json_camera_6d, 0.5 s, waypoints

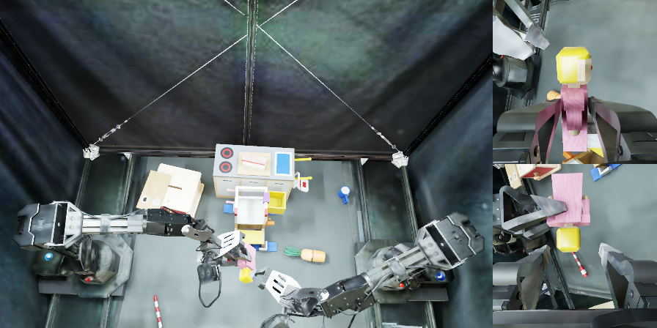R 36 308 951, -64 3 77, 62 62 48, 56. L -6 272 1007, 65 59 49, -76 44 48, 26. Camera 1245, 2 -44 -90
{"right": {"position": [0.036, 0.308, 0.951], "rotation": [0.461, -0.784, 0.415, 0.618, 0.620, 0.484], "gripper": 0.056}, "left": {"position": [-0.006, 0.272, 1.007], "rotation": [-0.069, 0.679, -0.731, -0.761, 0.438, 0.479], "gripper": 0.026}}

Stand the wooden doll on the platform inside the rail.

{"right": {"position": [0.019, 0.310, 0.966], "rotation": [0.453, -0.793, 0.408, 0.620, 0.609, 0.495], "gripper": 0.056}, "left": {"position": [-0.009, 0.276, 1.019], "rotation": [-0.045, 0.677, -0.735, -0.781, 0.435, 0.448], "gripper": 0.000}}
